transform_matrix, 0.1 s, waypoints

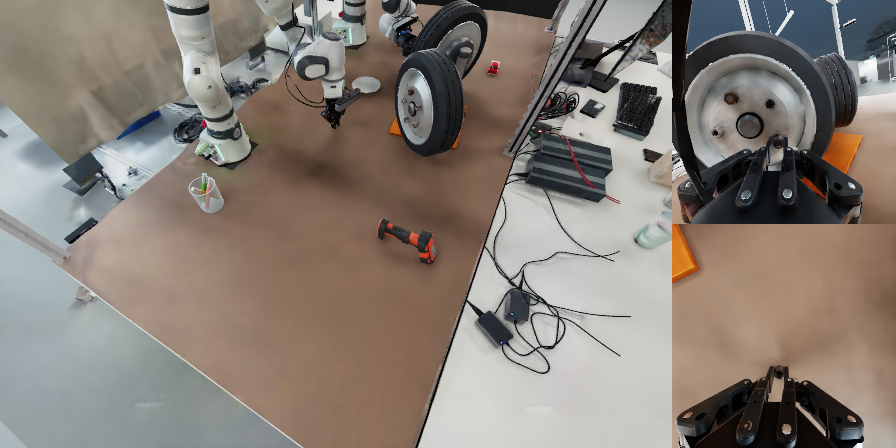R 303 -215 38, 1 1 -100, -27 -96 -1, 20. L 494 249 164, 82 -57 0, -56 -80 -23, 20. Camera 853 -1130 863, -29 48 -83, 87 50 -2
right matrix: 0.964 -0.267 0.006 0.303 -0.267 -0.964 0.007 -0.215 0.003 -0.009 -1.000 0.038; gripper: 0.020
left matrix: -0.130 -0.558 0.819 0.494 -0.191 -0.797 -0.573 0.249 0.973 -0.231 -0.003 0.164; gripper: 0.020

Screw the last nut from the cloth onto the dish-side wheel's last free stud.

right matrix: 0.962 -0.273 0.001 0.299 -0.273 -0.962 0.000 -0.218 0.001 -0.001 -1.000 0.067; gripper: 0.000
left matrix: -0.128 -0.554 0.823 0.500 -0.191 -0.800 -0.568 0.249 0.973 -0.230 -0.003 0.161; gripper: 0.000
